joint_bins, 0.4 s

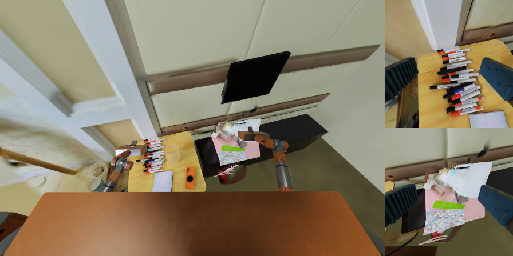R joints 110 -79 -85 -78 15 53 -7, 597 -396 284, 73 -1 -68, -2 -100 -1, 88. L joints -81 -88 103 -99 14 45 -20, 522 384 226, 72 0 -69, 1 -100 1, 88. Torso joints 170. Base. Camera 59 2 1026, 62 -1 -79, 0 -100 1

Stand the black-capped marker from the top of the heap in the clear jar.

128 128 128 128 128 128 128 255 128 128 128 128 128 128 128 255 105 128 128 128
